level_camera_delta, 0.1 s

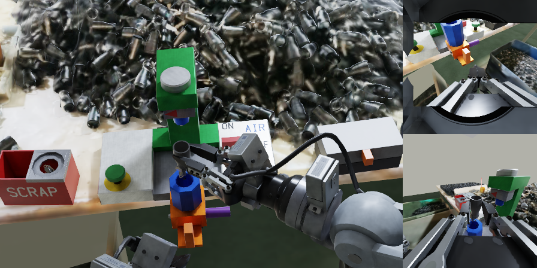R -73 677 589, -85 3 53, 53 1 85, 26. L -77 794 475, 41 54 73, 87 0 -49, 0. Camera 850, -5 73 68, 100 7 0

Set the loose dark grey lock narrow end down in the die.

R499506498500500498474 L500500500500500500500
